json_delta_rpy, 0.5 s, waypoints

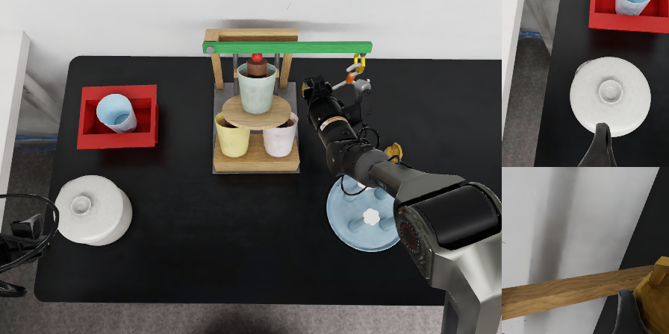R 535 -143 120, 84 17 -51, -47 -22 -86, 37. L 228 314 327, 55 4 -83, 8 -100 0, 57. Camera 149 -6 859, 28 -1 -96, -2 -100 0

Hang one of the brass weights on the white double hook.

{"right": {"position": {"x": 16.9, "y": -1.5, "z": 16.6}, "rotation": {"roll": 2.6, "pitch": -3.8, "yaw": -1.7}, "grip": 0.24}, "left": {"position": {"x": 0.1, "y": -0.1, "z": 0.0}, "grip": 0.58}}
